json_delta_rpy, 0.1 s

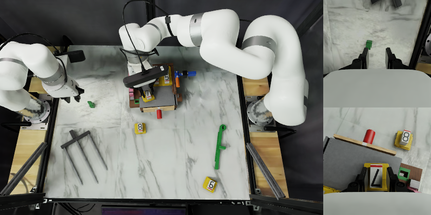R 58 4 120, -47 -18 -87, -38 93 1, 31. L 6 303 174, -1 0 -100, -11 99 0, 31. Camera -317 -66 991, 33 1 -94, 1 -100 0

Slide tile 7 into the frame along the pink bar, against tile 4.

{"right": {"position": {"x": -0.4, "y": -0.9, "z": -0.4}, "rotation": {"roll": -0.4, "pitch": -0.2, "yaw": 0.0}, "grip": 0.24}, "left": {"grip": 0.37}}
